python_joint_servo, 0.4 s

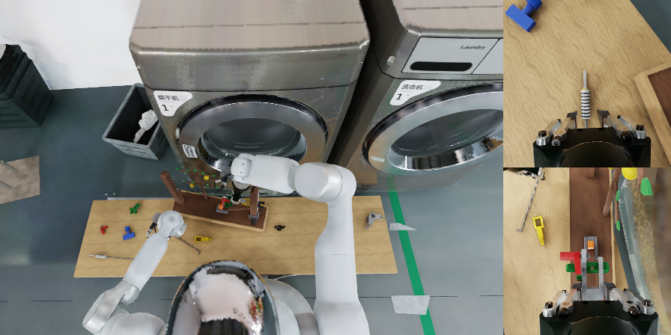R joints 48 88 -112 75 96 -34 -26, 515 42 317, 2 19 -98, 97 -23 -3, 30. L joints 47 -54 1 -85 -109 4 -77, 436 356 127, 15 26 -95, 87 -50 0, 30. Camera 41 -41 1491, 47 1 -88, -3 -100 -2
right.servo_j([0.832, 1.530, -1.963, 1.302, 1.673, -0.600, -0.447])
right.gripper.move(0.030)
left.servo_j([0.817, -0.936, 0.019, -1.479, -1.909, 0.065, -1.341])
left.gripper.move(0.030)

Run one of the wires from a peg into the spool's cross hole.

right.gripper.move(0.000)
left.servo_j([0.812, -0.936, 0.026, -1.464, -1.910, 0.065, -1.331])
left.gripper.move(0.000)
